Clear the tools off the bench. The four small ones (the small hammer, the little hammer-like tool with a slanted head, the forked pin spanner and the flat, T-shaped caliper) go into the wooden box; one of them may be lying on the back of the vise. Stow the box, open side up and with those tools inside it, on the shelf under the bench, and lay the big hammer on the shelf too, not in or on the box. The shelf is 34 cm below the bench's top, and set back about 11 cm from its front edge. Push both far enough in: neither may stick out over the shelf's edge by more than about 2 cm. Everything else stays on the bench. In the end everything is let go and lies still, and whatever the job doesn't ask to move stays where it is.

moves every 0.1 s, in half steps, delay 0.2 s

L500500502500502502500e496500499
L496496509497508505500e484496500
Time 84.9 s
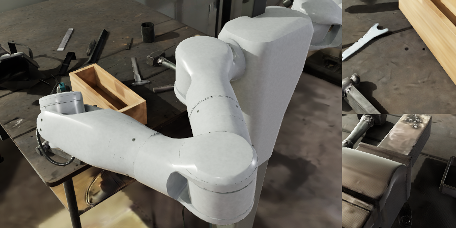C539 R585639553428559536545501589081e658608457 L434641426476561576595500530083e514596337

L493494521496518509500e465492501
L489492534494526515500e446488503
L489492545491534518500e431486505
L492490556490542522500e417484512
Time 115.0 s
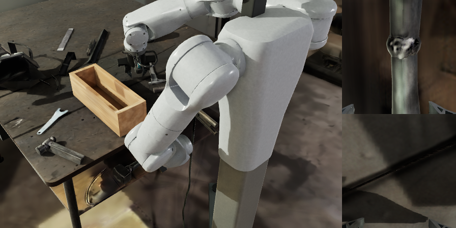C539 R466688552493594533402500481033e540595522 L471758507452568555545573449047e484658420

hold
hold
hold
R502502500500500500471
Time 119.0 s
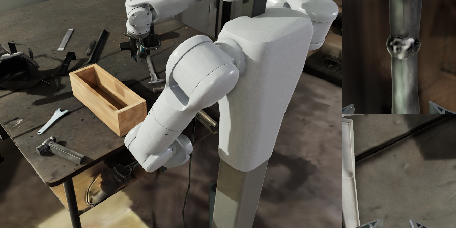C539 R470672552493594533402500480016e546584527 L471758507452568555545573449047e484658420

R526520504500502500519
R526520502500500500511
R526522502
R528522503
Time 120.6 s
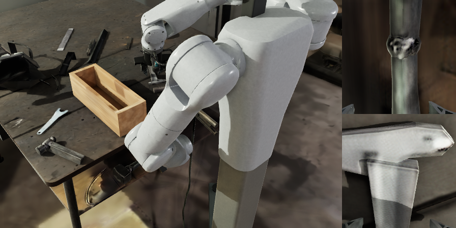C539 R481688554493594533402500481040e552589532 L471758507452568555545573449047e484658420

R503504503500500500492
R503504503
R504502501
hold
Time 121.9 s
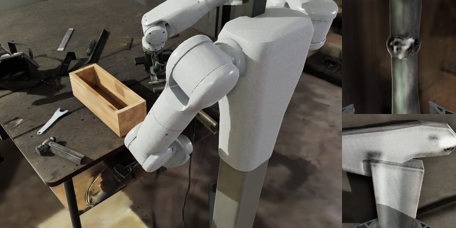C539 R482687554494594533402501481021e553588532 L471758507452568555545573449047e484658420

R495464503
R496466501
R496464501
R493462502
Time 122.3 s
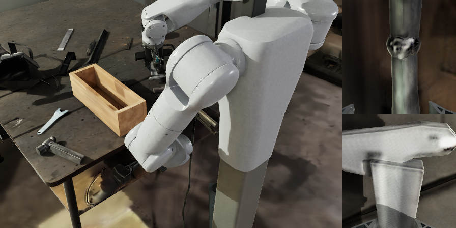C539 R482681554494594533402501481021e554585532 L471758507452568555545573449047e484658420

R493462502
R495466503
R496478501
R496488501
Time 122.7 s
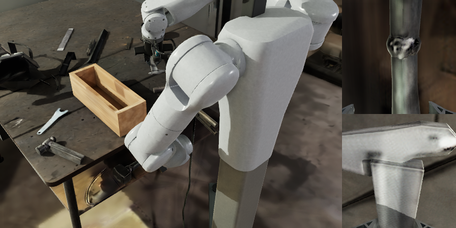C539 R482675554494594533402500481021e555582532 L471758507452568555545573449047e484658420

R496492501
R496492501
R496492501
R498496501
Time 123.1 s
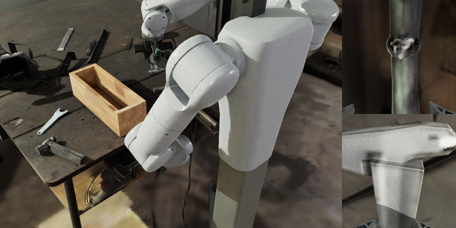C539 R482675554494594533402500481021e556581533 L471758507452568555545573449047e484658420

hold
R485492488500498500490e489498493
R448472454498490500490e466492479
R405450404498478501490e437486455
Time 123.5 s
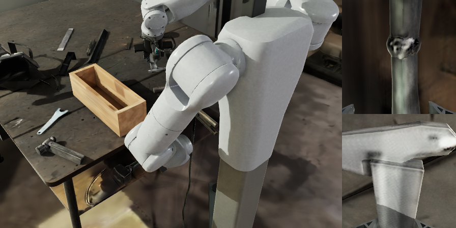C539 R481674554494594533402500481021e553581531 L471758507452568555545573449047e484658420

R376432353496470501490e416482433
R373428315494464499490e406482414
R387432296494460499490e410486405
R414444301495462497490e425490405
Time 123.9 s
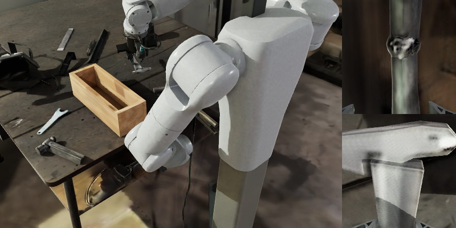C539 R461662529489595528407500464021e542578521 L471758507452568555545573449047e484658420

R441460333495470497490e442494417
R466476390496480499490e465496444
R487490453498492500490e486498476
R496498491
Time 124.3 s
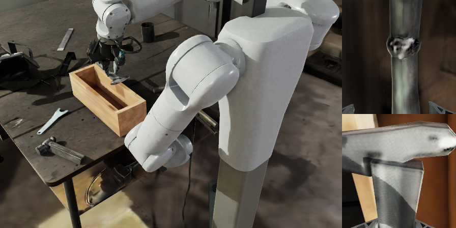C539 R448653496486597521416500445021e530577507 L471758507452568555545573449047e484658420

hold
hold
hold
hold
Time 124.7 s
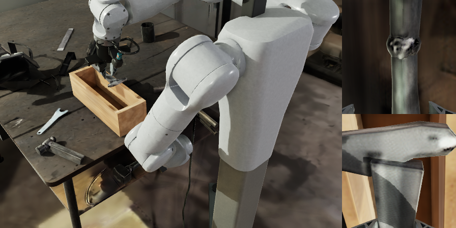C539 R448653495486597521417500445021e529577505 L471758507452568555545573449047e484658420

R502514499
R502524500
R502532500
R502532500
R502532499500502500490
R502532499
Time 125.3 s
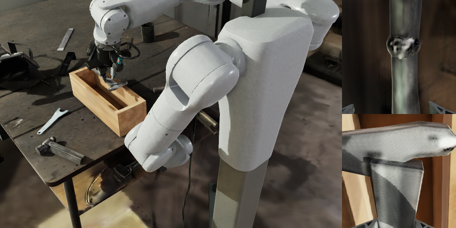C539 R448658496486597521417500445021e528579505 L471758507452568555545573449047e484658420

R502532499
R502530499
R500530498
R500530498
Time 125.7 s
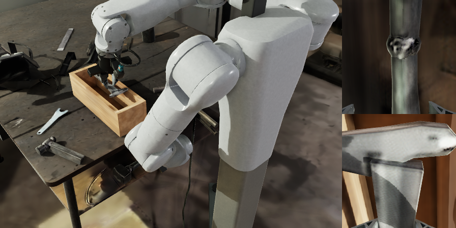C539 R448664496486597521416500446021e528582505 L471758507452568555545573449047e484658420

R500530500
R500532500
R500532500
R500532500
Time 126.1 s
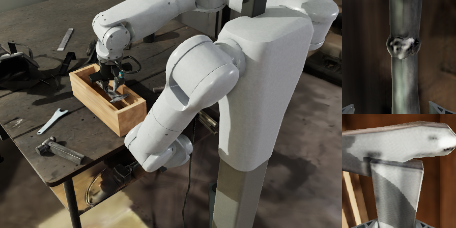C539 R448670495486597521416500446021e527585505 L471758507452568555545573449047e484658420

R500530500
R500528500
R500522498
R500516500
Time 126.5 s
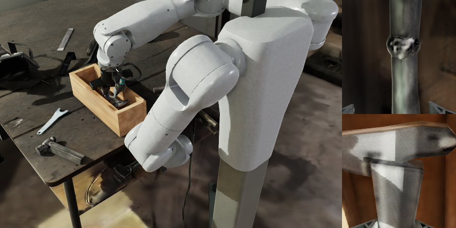C539 R448676495486597521416500445021e526587504 L471758507452568555545573449047e484658420

R500508500502502500514
R500504502502502500508e500514502
R500504502500500500506e501514504
R500500500
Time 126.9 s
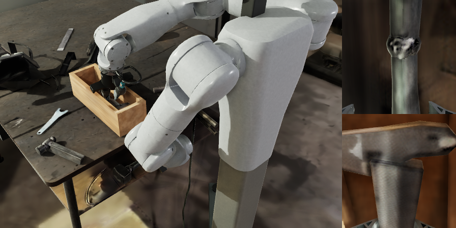C539 R449677495486597522416500446027e526589504 L471758507452568555545573449047e484658420

R500500500500500500500
hold
hold
hold
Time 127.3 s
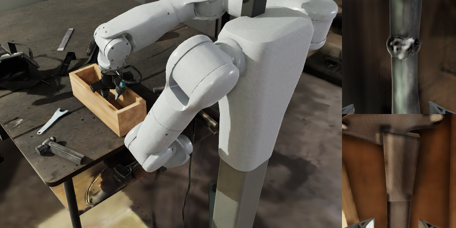C539 R448676495486597522416500446027e526590505 L471758507452568555545573449047e484658420

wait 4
R500488500
R500476500
R499468498
R500468500
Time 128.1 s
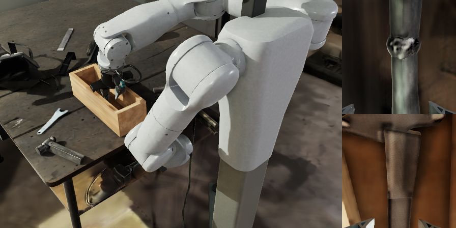C539 R448675496486596523416501445027e527589505 L471758507452568555545573449047e484658420

R500468500
R498468500
R498466500
R498466500
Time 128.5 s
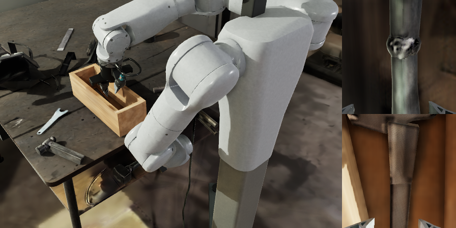C539 R448669496486596523416501445027e527585505 L471758507452568555545573449047e484658420

R500466500
R500468498
R499468498
R499468498
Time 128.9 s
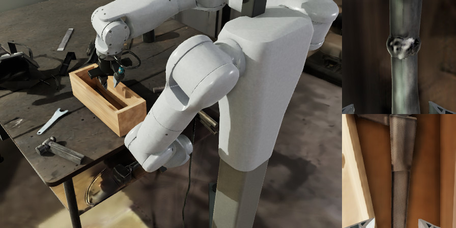C539 R448663496486596523416501445027e528582505 L471758507452568555545573449047e484658420

R498478500
R500490500
hold
hold
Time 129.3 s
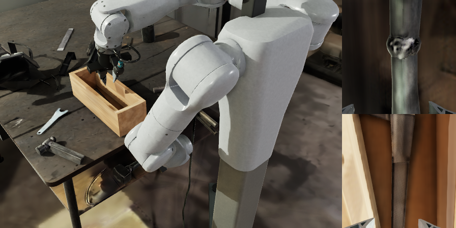C539 R448659496486596523416501445027e528580505 L471758507452568555545573449047e484658420

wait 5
R497500505501498502500e502498500
R488498522509494506500e505494505
R482492547518486511500e510486511
R476488564523478516500e516476517
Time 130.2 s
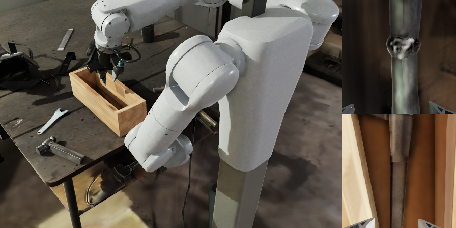C539 R447658497483596524417500444027e529579506 L471758507452568555545573449047e484658420

R474484578529472518500e523468522
R478480585533466517500e529464524
R487478585531458514500e534458527
R500482581531452508500e542454529
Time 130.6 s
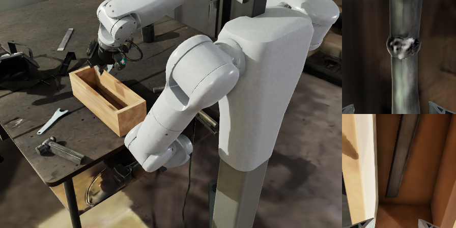C539 R441655513462585537434503425027e534573511 L471758507452568555545573449047e484658420

R520488575531450502500e546450528
R542502564527448492500e549450525
R564514555522448485500e554450522
R590526545516450479500e559450521
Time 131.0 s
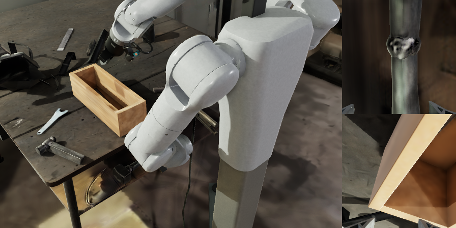C539 R443654524449578537462518409027e542565515 L471758507452568555545573449047e484658420

R613536535511454472500e562452518
R631540529506460467500e560456515
R642542517499464465500e559460511
R648540511495470464500e558464508
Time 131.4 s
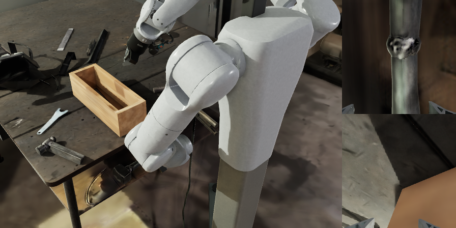C539 R464661530453584525501529404027e553556518 L471758507452568555545573449047e484658420

R645536506494476466500e552470507
R630528498493480471500e547476504
R611520495492486475500e538480503
R583514496495490480500e529486501
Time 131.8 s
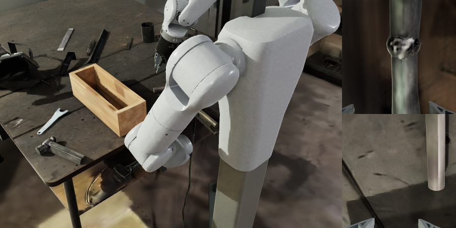C539 R492669530470595513526521406027e562550520 L471758507452568555545573449047e484658420

R550508498497494489500e516492500
R521502499e508496500
R506500501
hold
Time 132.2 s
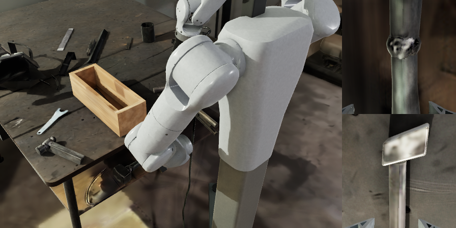C539 R503671529478597509533515407027e567548520 L471758507452568555545573449047e484658420

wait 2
R498512501500500500509
R495524503500500500509
R493530504500500500507
R493532504
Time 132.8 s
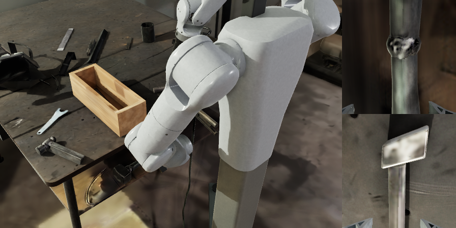C539 R503672529478597509533515407034e566549521 L471758507452568555545573449047e484658420

R493532504
R495526503
R495526503
R493528504
